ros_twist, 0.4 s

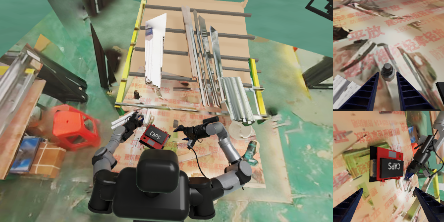R 358 -136 226, -6 72 -69, 31 67 67, 103. L 569 174 23, 76 -42 -50, -48 -88 0, 37. Camera 10 -49 1379, 42 1 -91, 5 -100 1

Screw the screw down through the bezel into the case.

right_twist: {linear: {x: 0.000, y: 0.000, z: 0.000}, angular: {x: 0.00, y: 0.00, z: 0.00}}
right_gripper: {position: 0.103}
left_twist: {linear: {x: 0.002, y: -0.003, z: 0.002}, angular: {x: 0.01, y: -0.01, z: -0.01}}
left_gripper: {position: 0.012}
